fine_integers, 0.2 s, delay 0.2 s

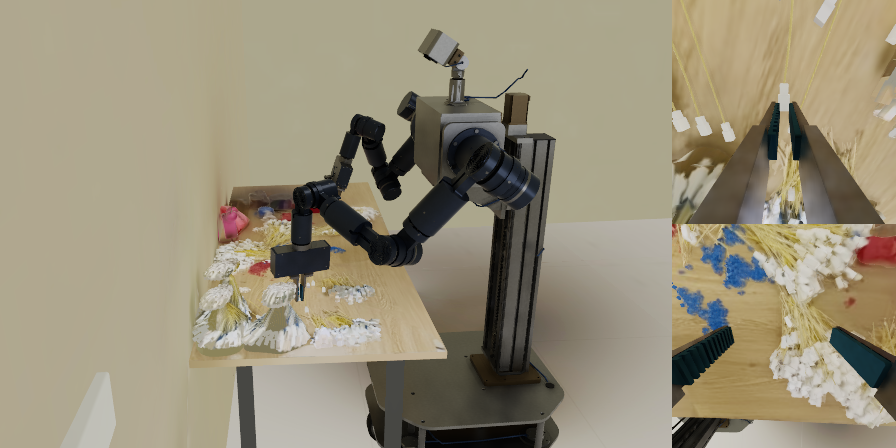R 315 -430 128, 31 1 -95, 0 -100 -1, 92. L 460 134 37, 5 -10 -99, -95 -31 -1, 9. Camera 522 1777 855, -10 -93 -34, -99 10 0
31480,-43042,12792,-30959,-48,-4910,9155,46001,13395,3715,24973,-18134,1447,909

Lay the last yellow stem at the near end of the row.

31479,-43039,12797,-30957,-50,-4913,9155,47998,20069,3492,26736,-15955,1721,0
